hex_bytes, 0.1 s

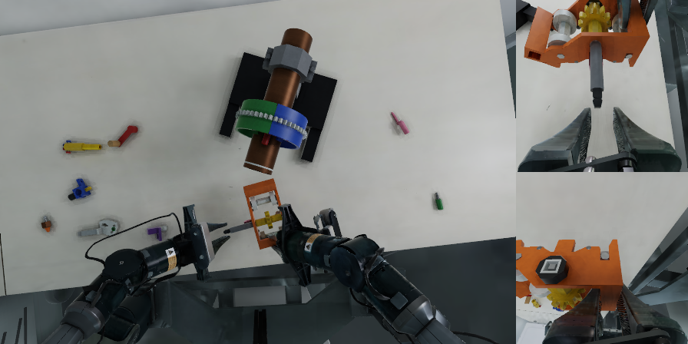R 35 589 -139, -49 87 -8, 27 7 -96, 18. L -91 620 -127, 68 72 17, 24 1 -97, 28. Camera 696, -1 100 2, 100 1 0

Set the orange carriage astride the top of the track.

8447FC78285582E72EFFF800800800800800800B71
